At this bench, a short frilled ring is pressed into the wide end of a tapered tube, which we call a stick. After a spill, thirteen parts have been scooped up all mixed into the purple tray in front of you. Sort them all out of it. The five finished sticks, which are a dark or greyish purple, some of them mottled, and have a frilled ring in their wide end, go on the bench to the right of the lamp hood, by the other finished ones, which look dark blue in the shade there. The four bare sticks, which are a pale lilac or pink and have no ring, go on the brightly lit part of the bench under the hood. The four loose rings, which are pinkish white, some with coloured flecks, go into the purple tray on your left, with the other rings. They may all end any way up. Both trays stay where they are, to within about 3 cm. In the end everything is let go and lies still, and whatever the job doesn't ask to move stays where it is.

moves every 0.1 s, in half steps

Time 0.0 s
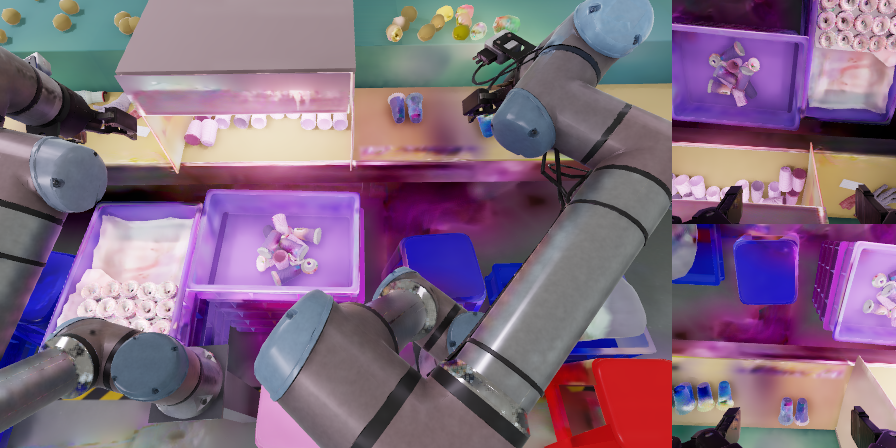C558 R571628392496588547400499494088 L389627379498589546400501494088

R478522502498502500483 L495526506496502496500
R455542506496504498483 L493552511495502491500
R417578508492508495483 L486602523490506483500
R388606512490510495490 L481642532486508475500
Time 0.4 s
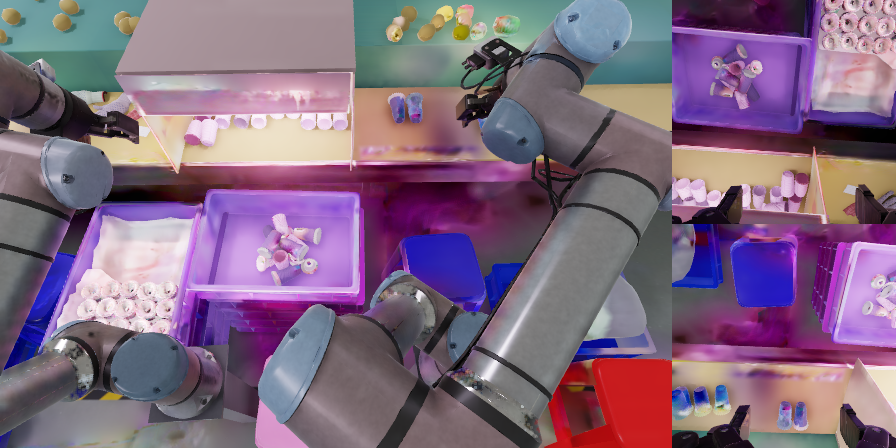C558 R566632392497589546400499496072 L388632381501590544400504495088

R362630515489512493500 L474680540483510468500
R346648516487514493500 L470704545479510464500
R334656516487514491500 L467718547478510460500
R328662516485516491500 L465726547478510460500
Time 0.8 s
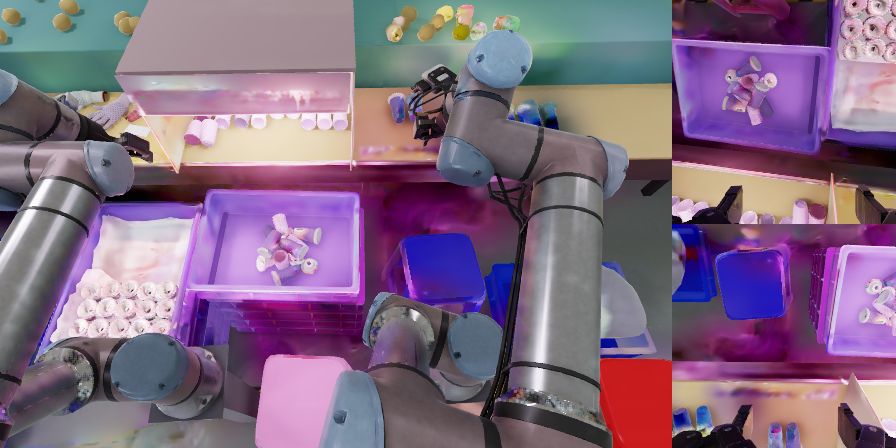C558 R549649395502591541400502501071 L385655386515592536402517498088

R326664516487516491500 L465730547478512458500
R324666515487516491500 L463732547478512458500
R324666515487516491500 L463734547480512458500
R324666515487516491500 L465734547480512458500
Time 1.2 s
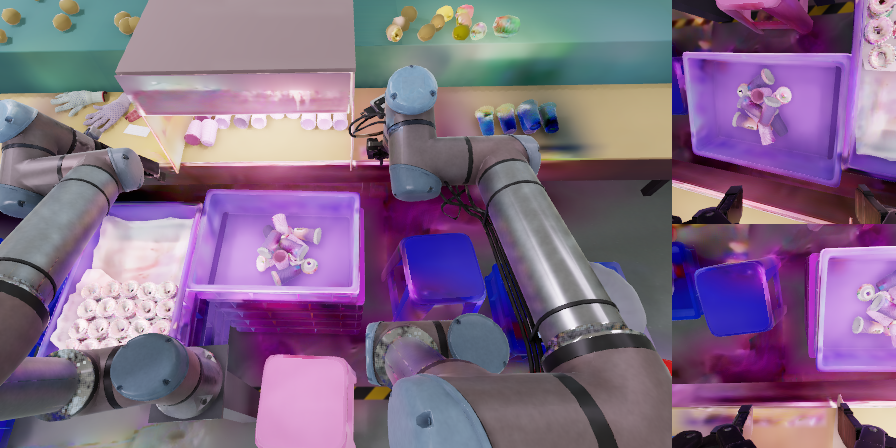C558 R528669397508593535400506508071 L381683392533591526406534500088

R324666514487516489500 L465734547480510456500
R324666514487516489500 L465734547478510456500
R322666513487516489500 L465728547480510458500
R322666515487516489500 L467720547482510460500
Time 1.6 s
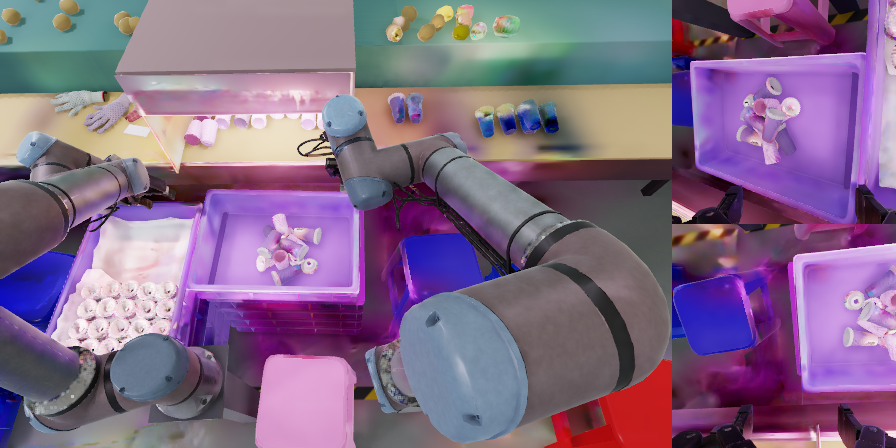C558 R507688399514595528402511514071 L377711398550585516413550501088

R322666515487516489500 L470690541483510464500
R324666515487516489500 L475664536487508469500
R324668515489516489500 L482614524490506479500
R324668515489516487500 L489572515493504485500
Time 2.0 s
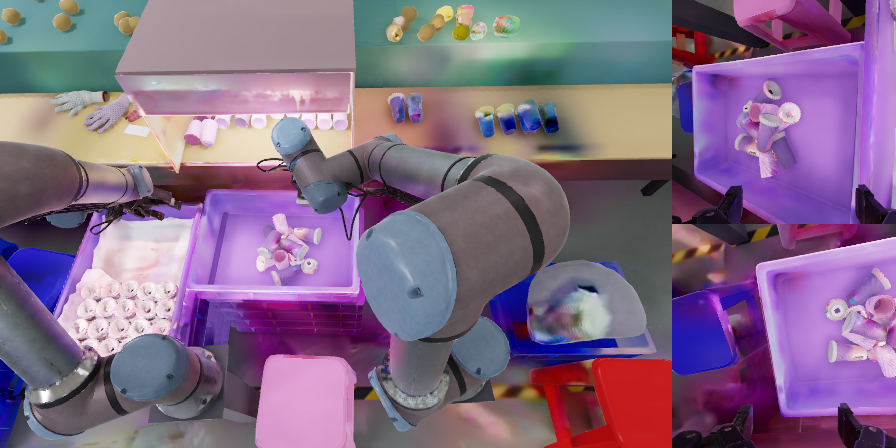C558 R489705401520595523403515519071 L374729402560579510420560500088

R324668515489516487500 L495540508497502492500
R324668515489516487500 L498520504
R324668515489516487500 L500510502
R324668515489516487500 L500504502
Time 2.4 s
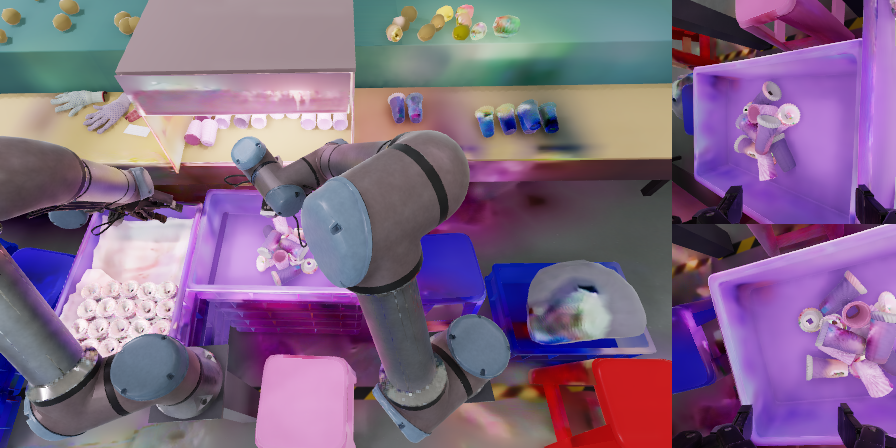C558 R468725403526595517406521525071 L373734403563577508422563500088

R326668516489516487500
R326670516489516487500
R330666514489516487500
R332662512489514487500
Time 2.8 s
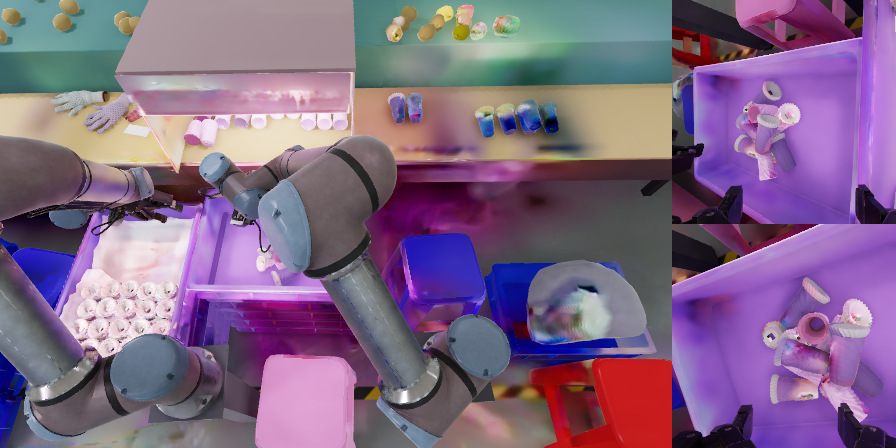C558 R445747406533594510409528531071 L373735403563577508423563500088

R352644510491512489500
R371628508491512489500
R409590505495508491500
R442560503496506496500
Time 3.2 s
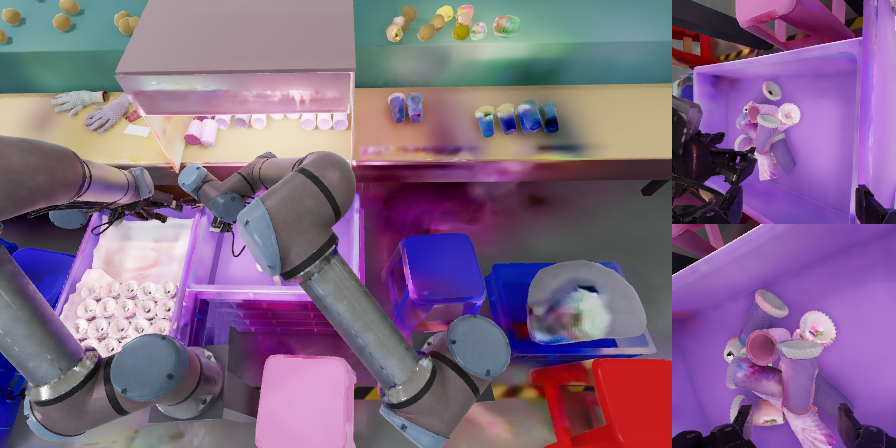C558 R430761407537593505412533534071 L373735403563577508423563500088

R468534499
R484518498
R492510497
R496506498
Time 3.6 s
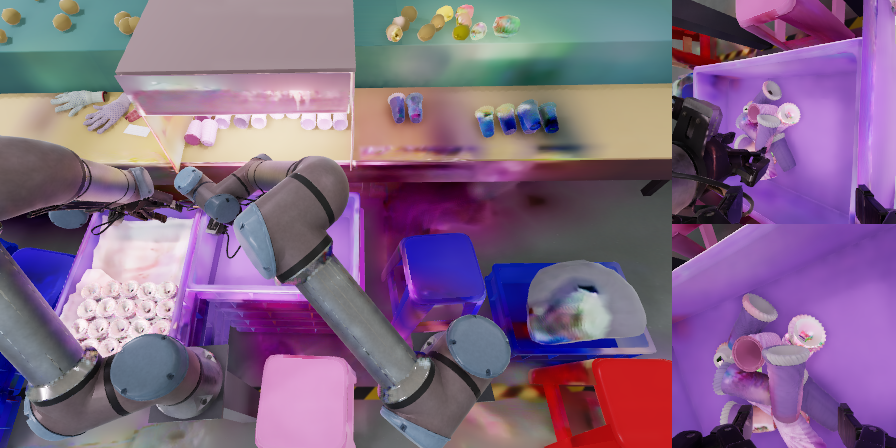C558 R426765407537593504413534535071 L373734403563577508422563500088

R498504498
hold
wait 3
R506494505490502503500
R509490507479504506500
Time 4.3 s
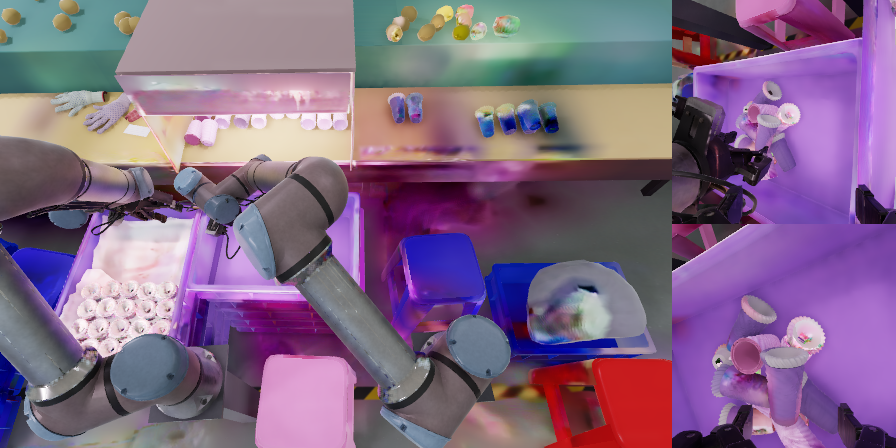C558 R426766407537593502413534535071 L373734403563577508422563500088

R519504508473504510500
R527522511469506511500
R528534505477504510500
R526544502483504506500
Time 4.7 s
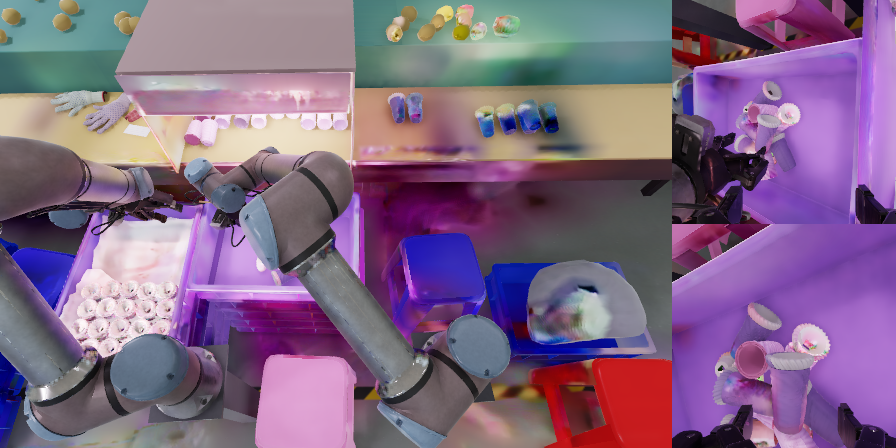C558 R428767408534594492412535533071 L373734403563577508422563500088

R528560497490502503500
R531576493
R533586491
R533590491
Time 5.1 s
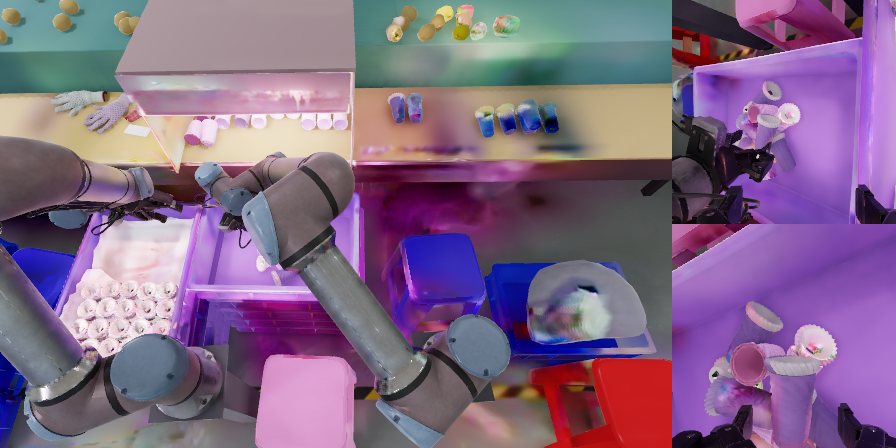C558 R431774407533594488412535532071 L373734403563577508422563500088

R531586491
R529578493
R525566492
R523556494
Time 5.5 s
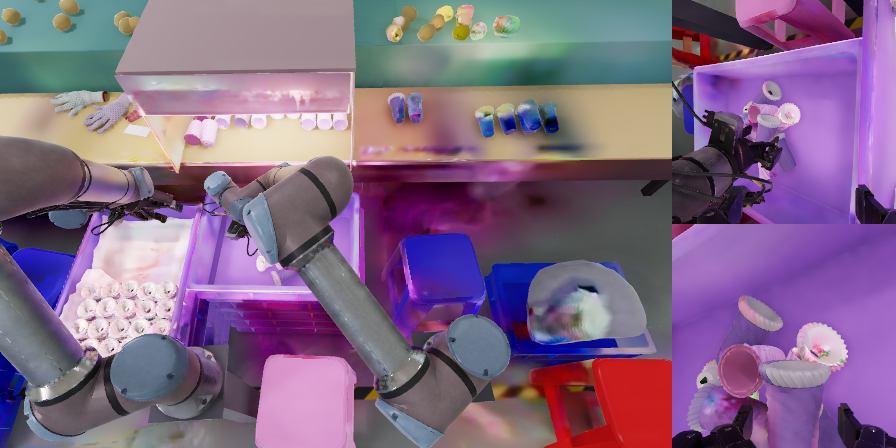C558 R435785406533594488412535532071 L373734403563577508422563500088

R516538498
R510526499
R508514501500500500460
R504506500500500500460
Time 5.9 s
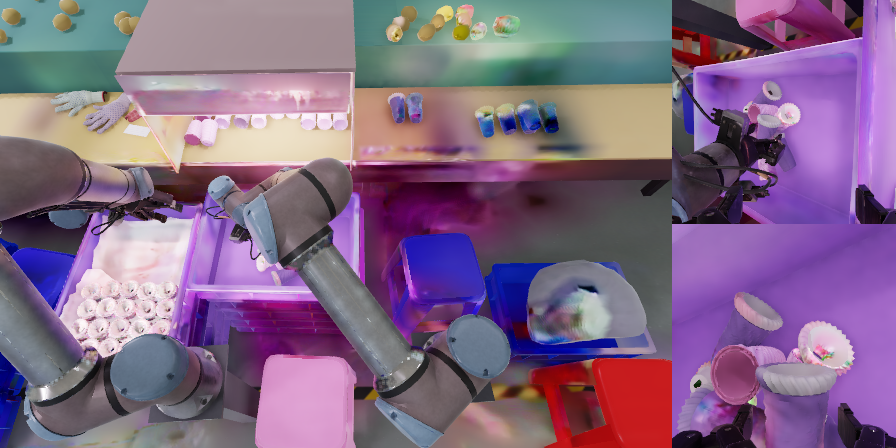C558 R436788405533594488412535532071 L373734403563577508422563500088

R504504502500500500460
R504502502
R502488502500500500460
R502474500500500500460
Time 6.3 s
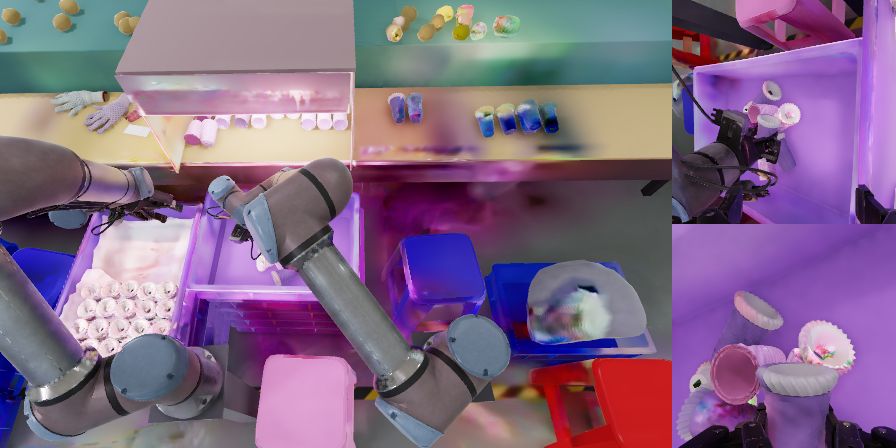C558 R436789405533594488412535532044 L373734403563577508422563500088

R502448500500500500460
R502422500502500502460
R508388503501490508490
R516366503501482514490
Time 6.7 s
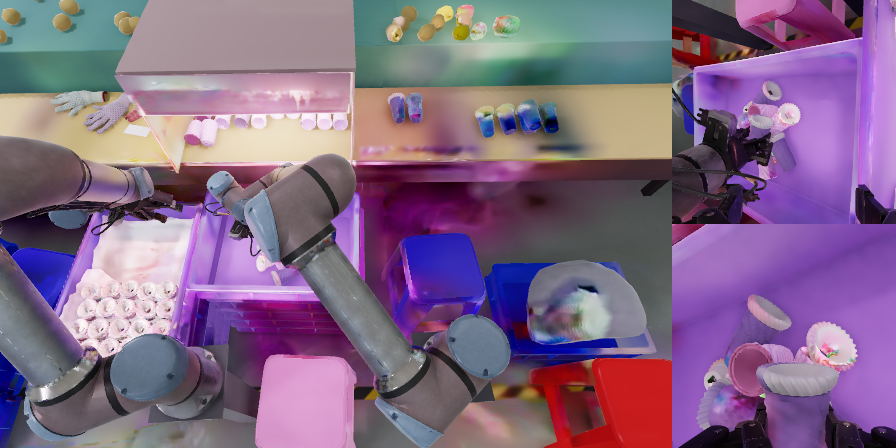C558 R437781405532594488411534531044 L373734403563577508422563500088

R534354503499460528490
R548348505500442542490
R552370503500438544490
R552392503502440542490
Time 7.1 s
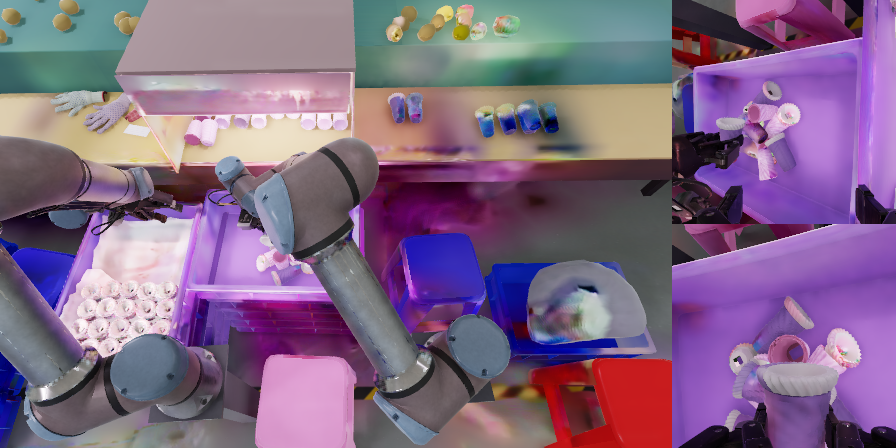C558 R442765406520598493403521512044 L373734403563577508422563500088

R538426502503456530490
R524454502502472520490
R512472501503484512490
R504484500501492506490
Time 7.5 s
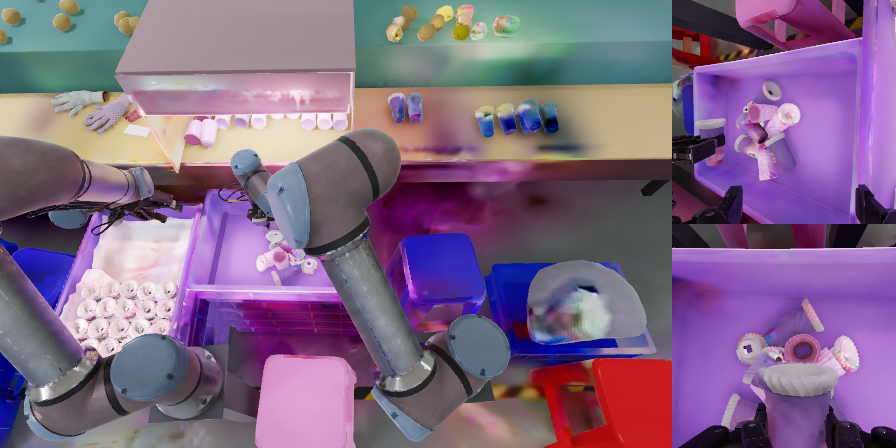C558 R446759406511599495401511498044 L373734403563577508422563500087

R500490502
R500492502
R498494502
R498496502
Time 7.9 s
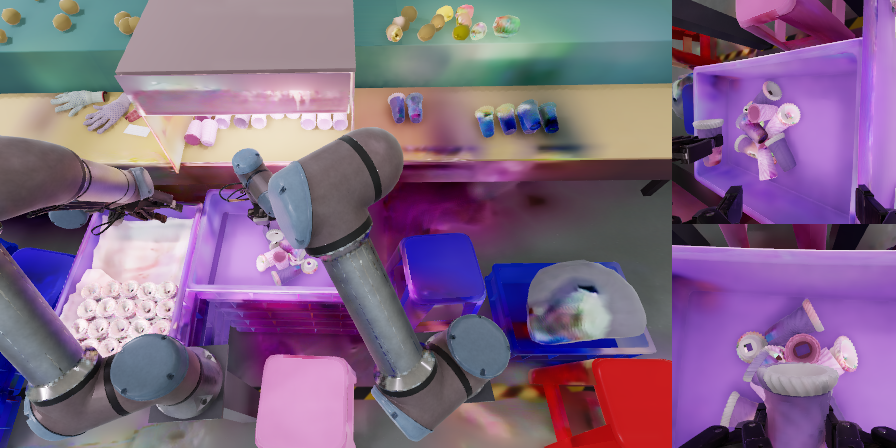C558 R446757406510599496401510497044 L373734403563577508422563500087

hold
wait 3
R520492498
R543484496
R587466494
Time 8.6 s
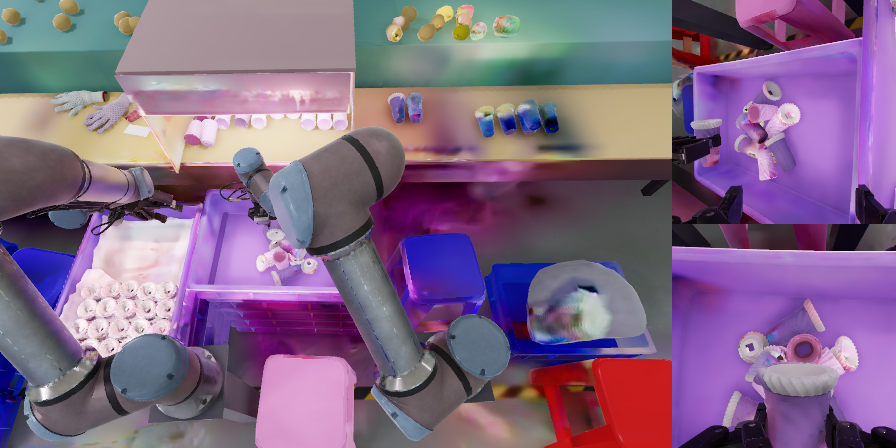C558 R446757406510599496401510497044 L373734403563577508422563500087

R627450492502500502490
R666434490
R692424488
R710416488
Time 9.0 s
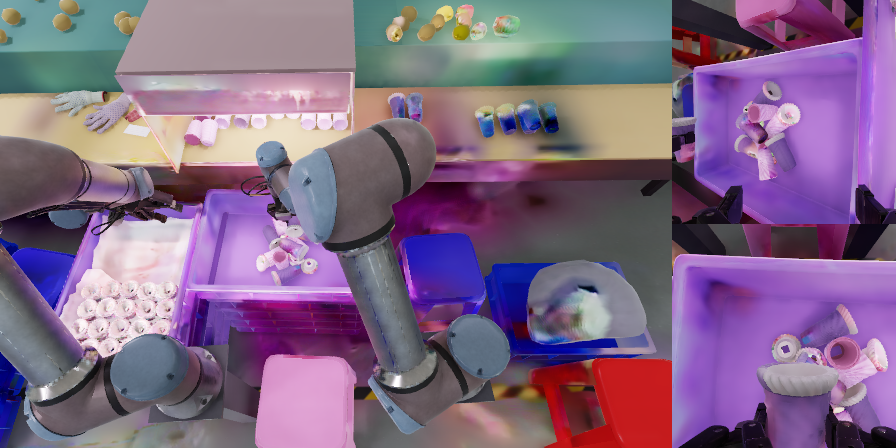C558 R465749405509600497400509497044 L373734403563577508422563500087

R718414486502500504490
R722412489
R724412491
R725412499
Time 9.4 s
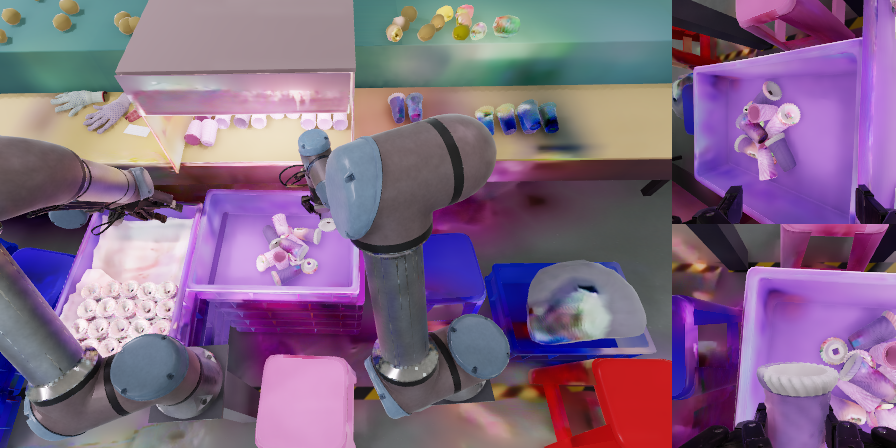C558 R488739405508600497400508497044 L373734403563577508422563500087

R725412505502500504490
R726414513
R725414521
R724416535502500504490
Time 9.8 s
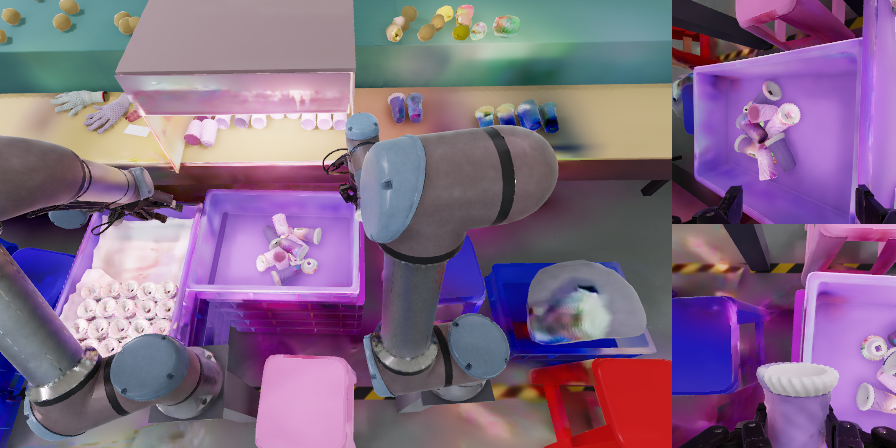C558 R515729406507600498400506497044 L373734403563577508422563500087

R721418547
R715422566
R711424582500500504490
R701428607
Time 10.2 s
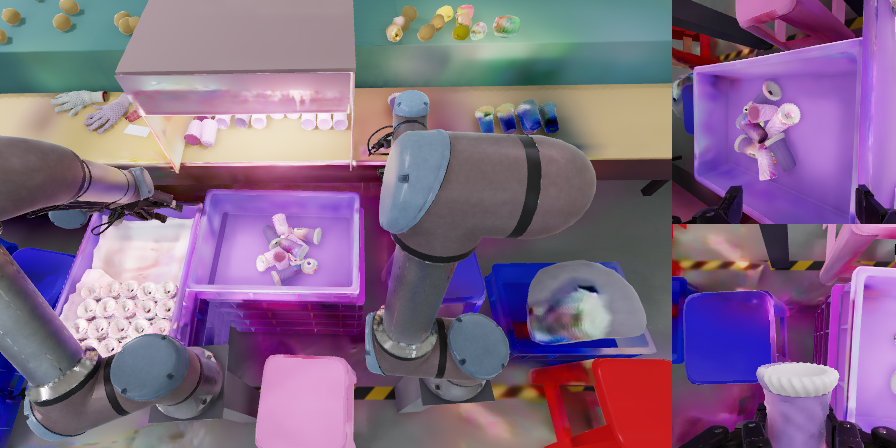C558 R544718414505600498400505498044 L373734403563577508422563500087

R693432625502500504490
R675442647
R659452666502498504490
R629464665
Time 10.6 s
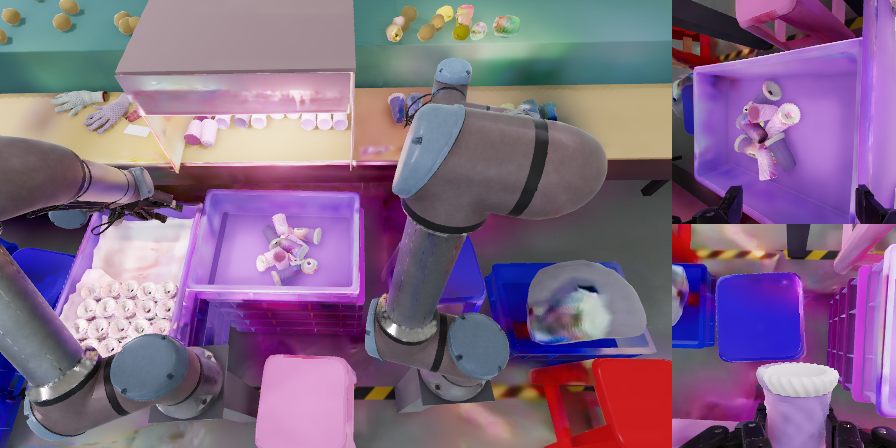C558 R565710432504600499400504497044 L373734403563577508422563500087

R603474660
R577484642
R557492624500500502490
R550496631
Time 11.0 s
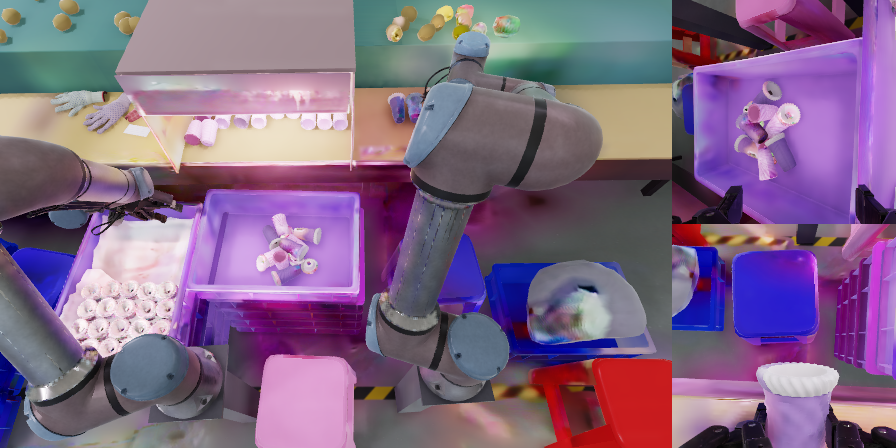C558 R576707449503600500400503497044 L373734403563577508422563500087

R549498643
R552502668500500504490
R557506686
R558514692
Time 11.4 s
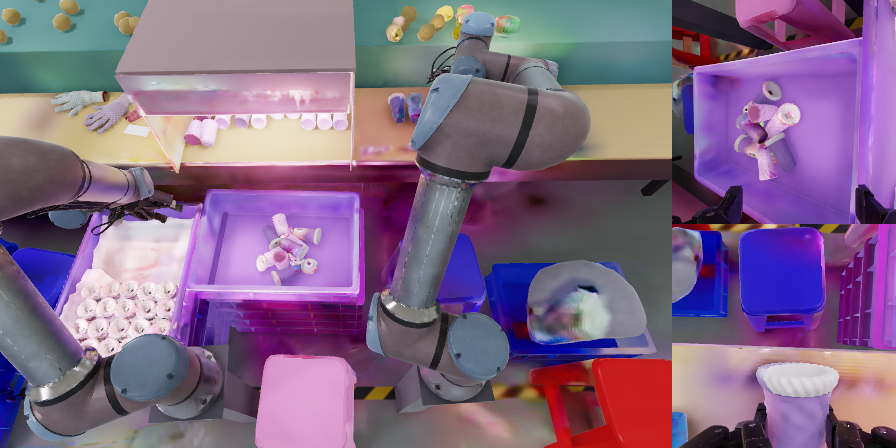C558 R582706469502600500400502497044 L373734403563577508422563500087

R558522692
R554534678
R549542663
R540558634500500502490
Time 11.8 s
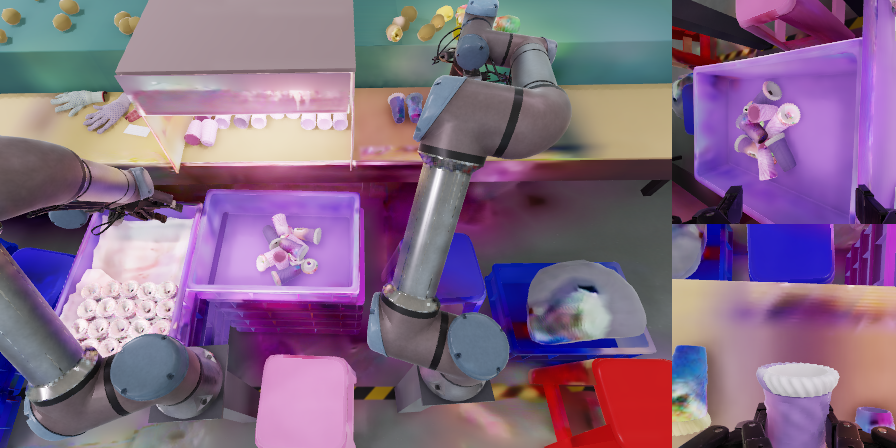C558 R588708489501600500400501497044 L373734403563577508422563500087

R532572609
R521582574
R514586545
R510580525 L514514497505508509500
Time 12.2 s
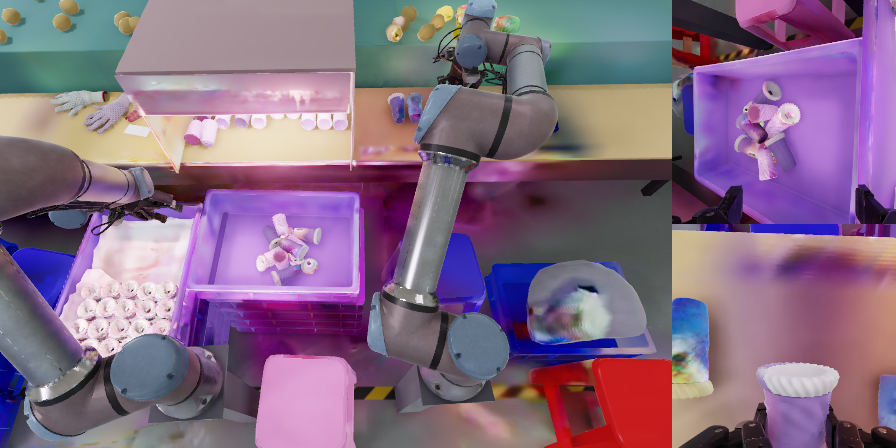C558 R591716501501600500400501497044 L373734403563577508422563500087

R505570513 L531526495511516515500
R503550506 L563552488521534528500
R502534502 L590572482531550537500
R502524500500500502524 L617590477536568548500
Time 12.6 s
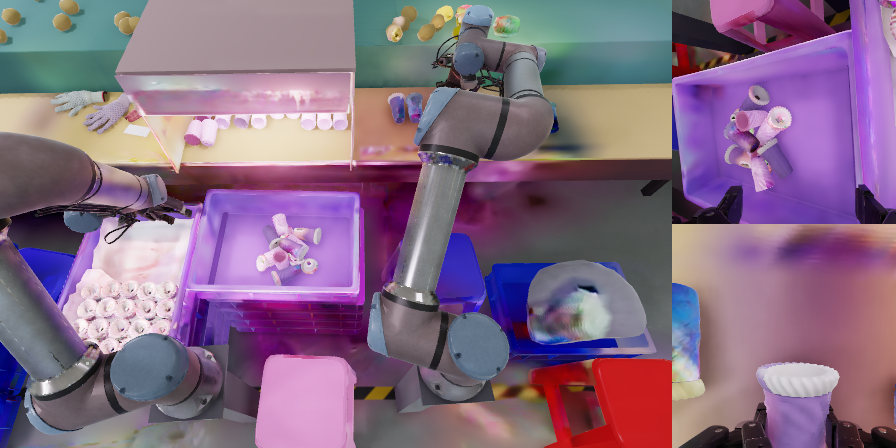C558 R592723503501600500400501497044 L378739403558581507418557510087

R502516498500500502524 L635604475539580554500
R502498498500500500524 L647614472537590558500
R502482498500500500524 L653620470535596560500
R500450496500500500519 L656622468528600561500
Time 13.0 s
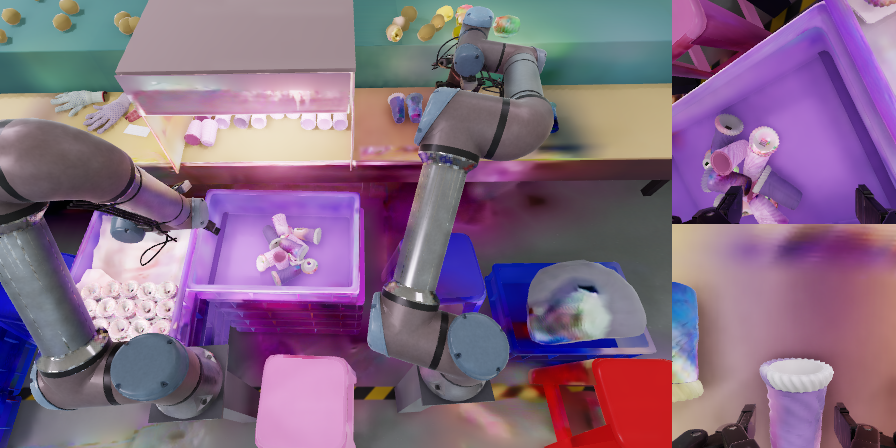C558 R592724503500600500400500497067 L397753400537593504419530551087

R499420494 L656622468524602561500
R486388481 L652618468519602558500
R475372466 L646614470513598555500
R464388452 L623598473508586547500
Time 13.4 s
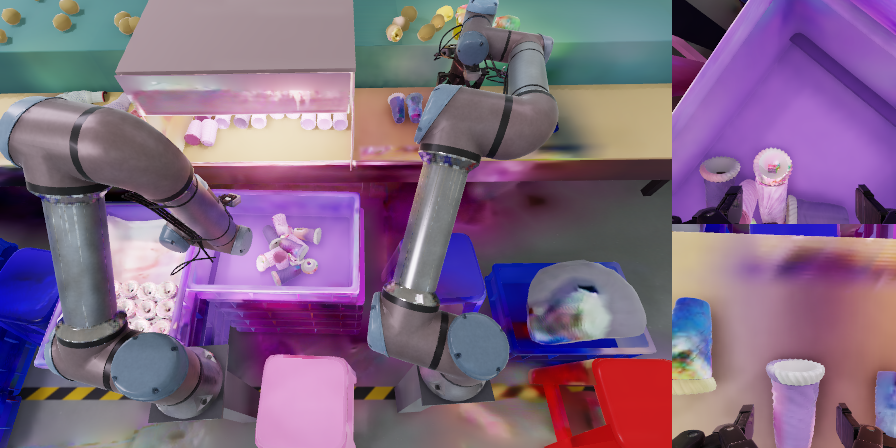C558 R591714501500600500400500498068 L413766397517599501439509579087

R457410444 L603582478502572538500
R464442454 L570556482502550526500
R475466468 L543534490500530516500
R486482483 L525518494499516510500
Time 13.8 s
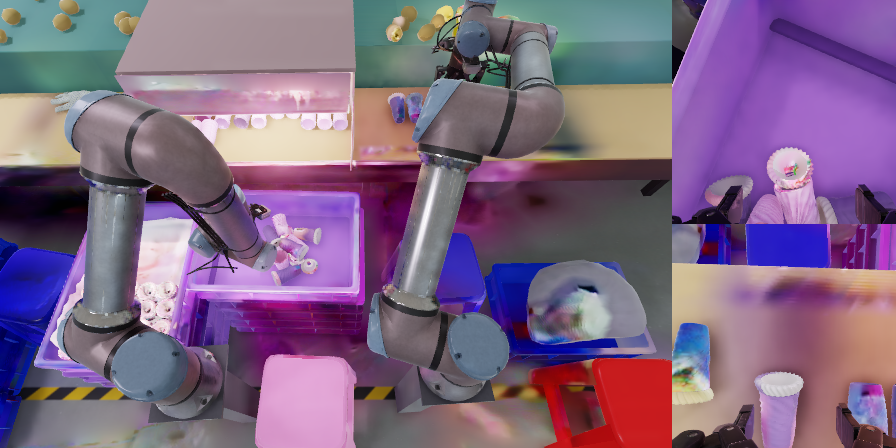C558 R587704496500600500400500498068 L424775394502600500463501593087

R491490491 L512510497500508504500
R496494498 L506504499
L502504498
hold
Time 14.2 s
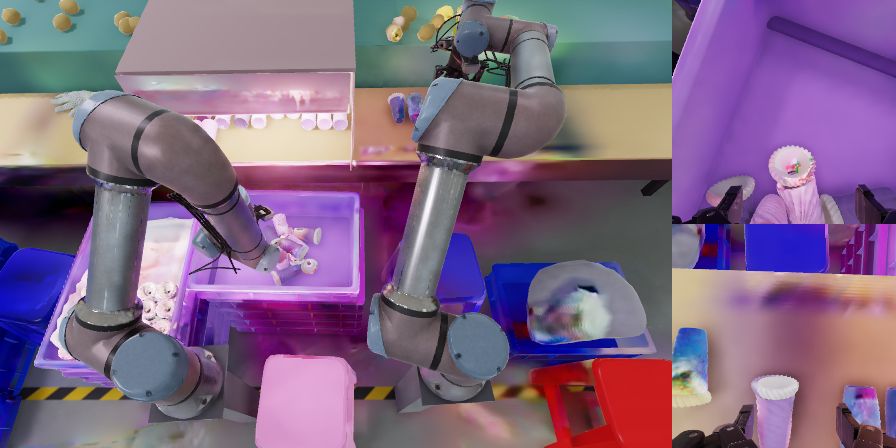C558 R586703494500600500400500497068 L426776394500600500466500594087

R502502504
R502502504
R502504504
R502506502
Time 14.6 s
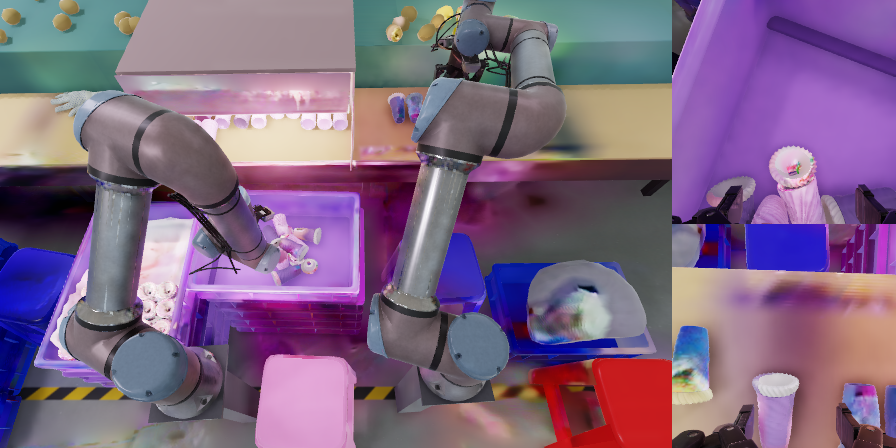C558 R586702495500600501400500497068 L426776394500600500466500594087

R500508500
R500504498
hold
hold
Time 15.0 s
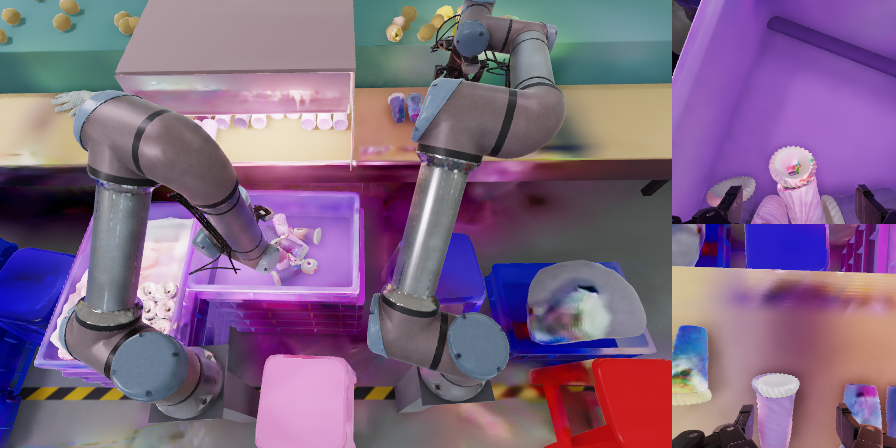C558 R586703495500600500400500497068 L426776394500600500466500594087

hold
hold
R484508476500500504519 L500520500500502502500
R468514457501500510519 L500540500
R439524420502500518519 L500568500500504502500
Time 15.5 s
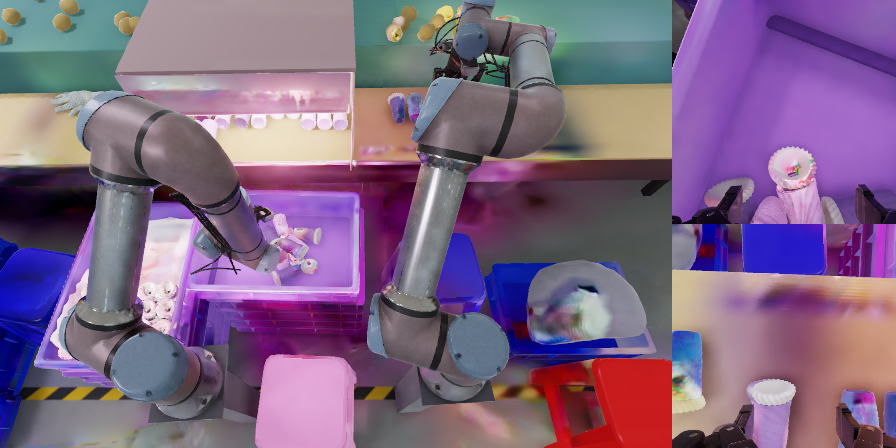C558 R584705492498600500400498497075 L426778394500600500466500594087

R416532390504500524519 L502588500500506502500
R395544357503500532505 L502586500
R379550338503500536500 L502578500
R368554323504500539500 L500578498
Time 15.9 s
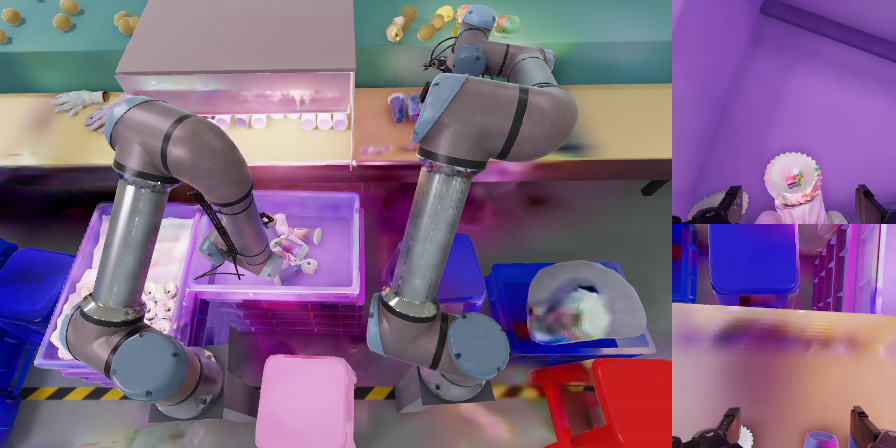C558 R572710477486599500401486497087 L426788394499600500468500595087

R363558316504500541500 L500582498
R359558314504500541500 L500582498
R359558312504500543500 L500580498
R359558312504500543500 L500570500
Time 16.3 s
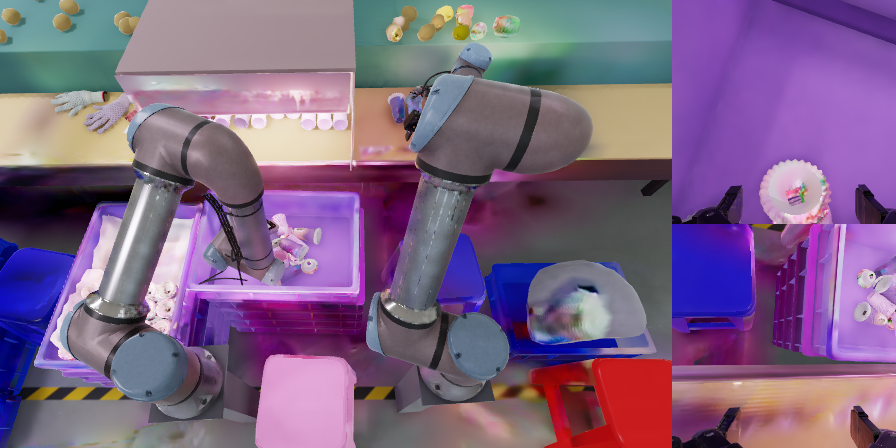C558 R556717454469595501405469497087 L426797394499600500468500595087

R359558312504500543500 L500560500
R359558312504500543500 L500542500
R359558312504500541500 L500528498
R363556316504502541500 L500516498500500500460
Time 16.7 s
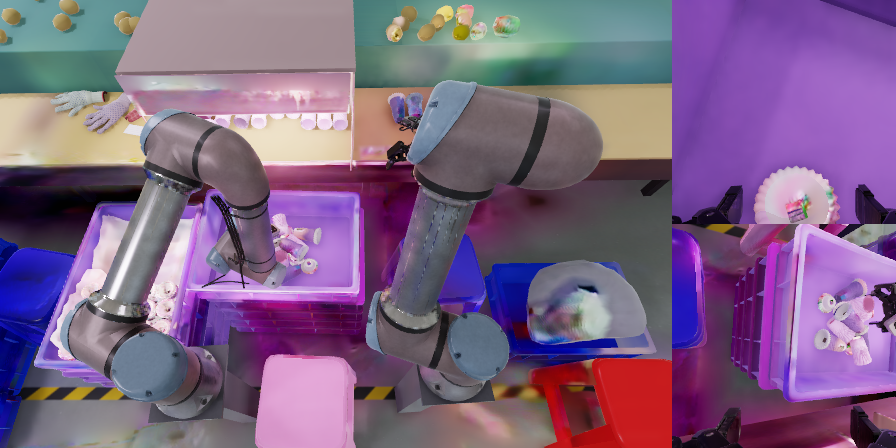C558 R538725432453588502412453496087 L426803394499600500468500595087

R366554323504502539500 L500508498500500500460
R384546346505502535500 L500504498500500500460
R402540368503500528500
R432526409502500520500 L500490500500502500460
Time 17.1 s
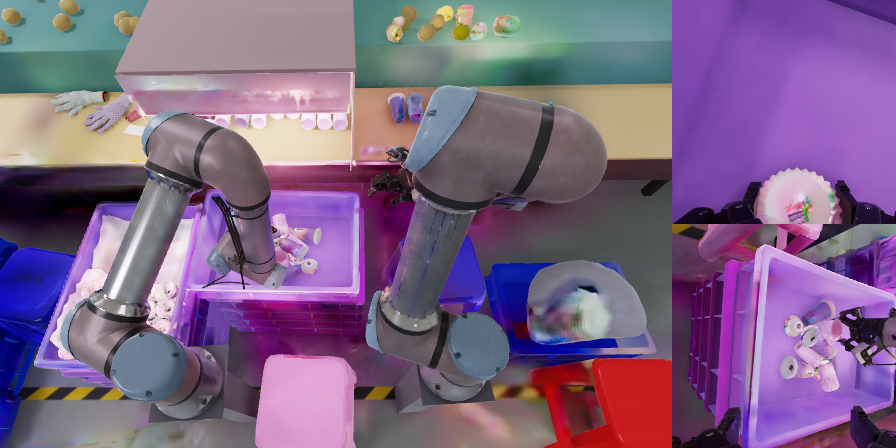C558 R524731412440580504420440496087 L426803394499600500468500595058

R457516444503500512500 L500476500500502500460
R479506472501500506500 L500452500500502500460
R489502487 L500428500500500500460
R496500496 L496400500500500500460
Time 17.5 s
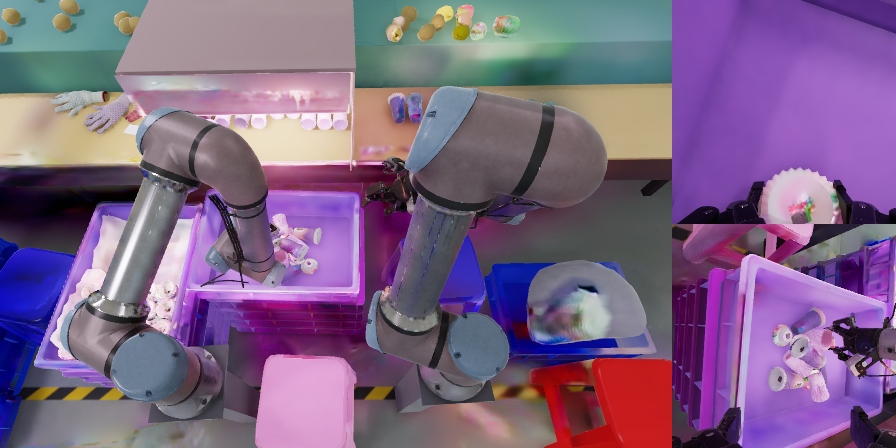C558 R520733407437578504422437496087 L426799394499600500469500595056

L490376499
L478348498
L466328497
L454318496
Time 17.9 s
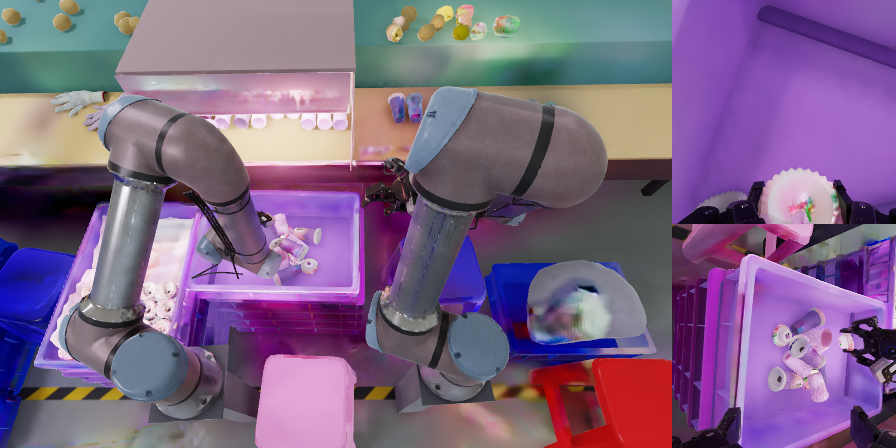C558 R520733407437578504422437496087 L425785394499600500468500595056

L446314495
L448338495
L452364495
L466408495
